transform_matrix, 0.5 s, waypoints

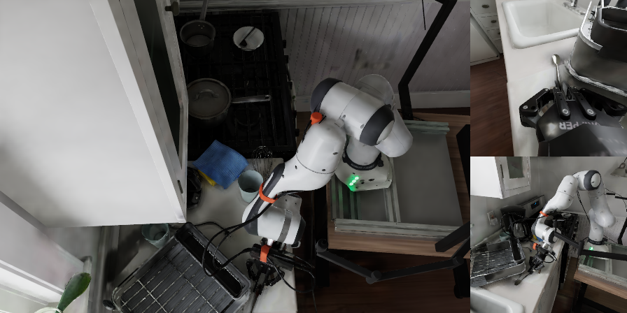R 347 492 17, 23 74 -64, 96 -29 2, 17. Camera 399 749 1418, 4 -47 -88, -100 -7 0
matrix: 0.171 0.958 0.230 0.347 0.614 -0.286 0.735 0.492 0.770 0.015 -0.637 0.017; gripper: 0.017

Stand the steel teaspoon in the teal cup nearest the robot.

matrix: 0.182 0.960 0.212 0.346 0.612 -0.280 0.740 0.493 0.770 -0.005 -0.638 0.013; gripper: 0.000
